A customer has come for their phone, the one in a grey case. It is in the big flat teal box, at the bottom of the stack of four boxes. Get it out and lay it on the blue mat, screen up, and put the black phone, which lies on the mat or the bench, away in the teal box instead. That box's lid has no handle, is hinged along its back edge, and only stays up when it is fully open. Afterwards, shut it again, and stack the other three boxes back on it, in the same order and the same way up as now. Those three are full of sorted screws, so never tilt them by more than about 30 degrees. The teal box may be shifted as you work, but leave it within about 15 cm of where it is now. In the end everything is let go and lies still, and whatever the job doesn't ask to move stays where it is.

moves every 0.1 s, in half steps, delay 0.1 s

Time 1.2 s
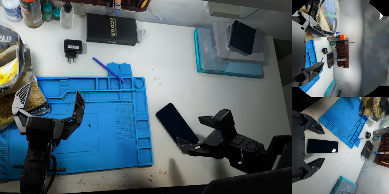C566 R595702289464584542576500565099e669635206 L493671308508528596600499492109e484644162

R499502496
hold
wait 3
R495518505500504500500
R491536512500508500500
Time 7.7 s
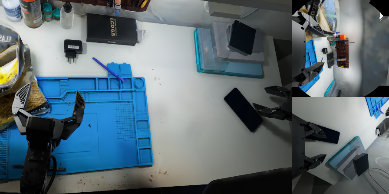C566 R673703324474584547560476576067e683608216 L493671308508528596600499492109e484644162

R567472580523470463478
R551484578522472465470
R536492551515484477479
R537498547511482474487e474402636
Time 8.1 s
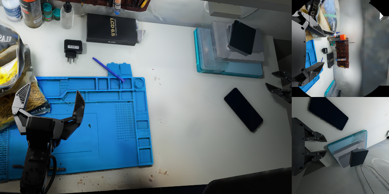C566 R683698340484580558536450579034e684599232 L493671308508528596600499492109e484644162

R537510570517474467483
R526534582515466459486
R521554576517470461477
R515552581518470463484
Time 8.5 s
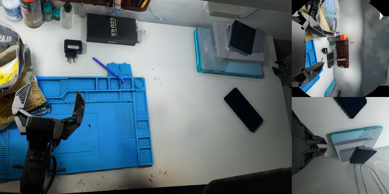C566 R690697356491573567510433574013e677591255 L493671308508528596600499492109e484644162

R504536545508482479492
R500524508500494492500
R501506498
hold
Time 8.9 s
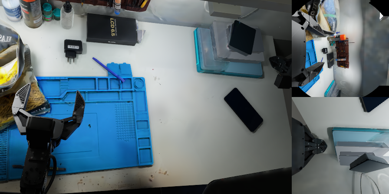C566 R692703364493571570493429570000e670599265 L493671308508528596600499492109e484644162

R495500503
R495498503
R495498503
hold
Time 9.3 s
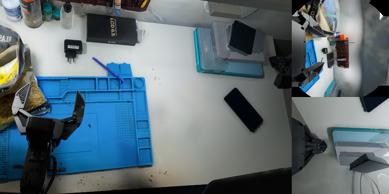C566 R692703364493571571493429570000e670599266 L493671308508528596600499492109e484644162

hold
hold
R495508509
R491518518
R484532529 Le462492504
